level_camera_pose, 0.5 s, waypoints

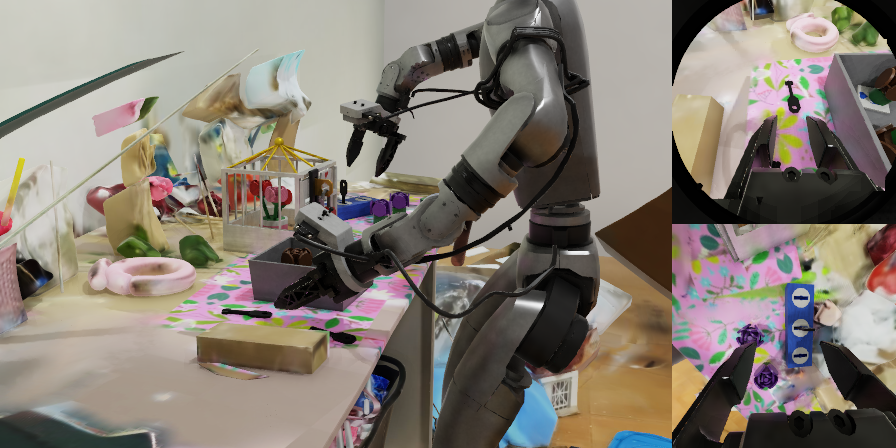R 53 269 1517, -36 92 -16, -66 -13 74, 70. L -57 336 975, -79 52 33, 39 0 92, 33. Camera 368, 0 24 97, 100 0 0
R513567629464592484434487574070 L486584494421552533539500592033

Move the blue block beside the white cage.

R514575641479598498434487574071 L486584494421552533539500592034
